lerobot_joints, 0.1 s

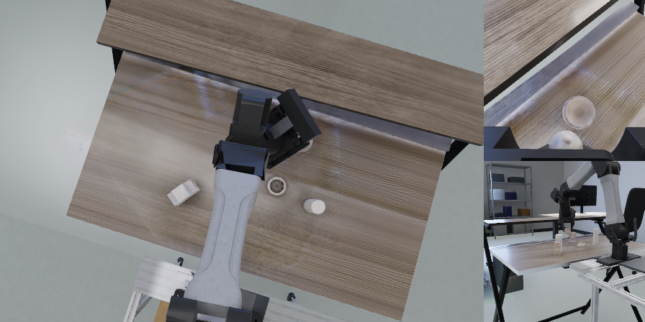R joints 6 103 72 -31 31 41, 405 -21 79, 45 -47 -76, -69 -72 4, 38. Camera 276 18 848, 9 3 -100, 29 -96 0
{"j1.pos": 5.8, "j2.pos": 103.3, "j3.pos": 72.2, "j4.pos": -31.2, "j5.pos": 30.7, "j6.pos": 40.8, "grip.pos": 52}

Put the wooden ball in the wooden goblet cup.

{"j1.pos": 0.9, "j2.pos": 100.7, "j3.pos": 75.1, "j4.pos": -31.0, "j5.pos": 27.6, "j6.pos": 35.5, "grip.pos": 0}
